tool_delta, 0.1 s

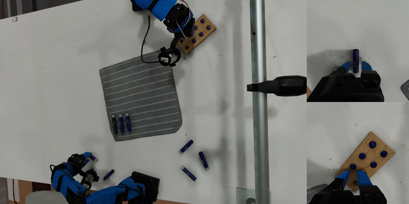R -112 627 163, 1 100 -1, 98 -1 -19, 14. L -494 640 -260, -2 100 0, 42 1 91, 23. Camera 665, -34 94 -7, 94 34 0

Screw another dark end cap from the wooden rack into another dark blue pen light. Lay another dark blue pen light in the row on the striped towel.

R501503506500500499501 L498500509500500500501
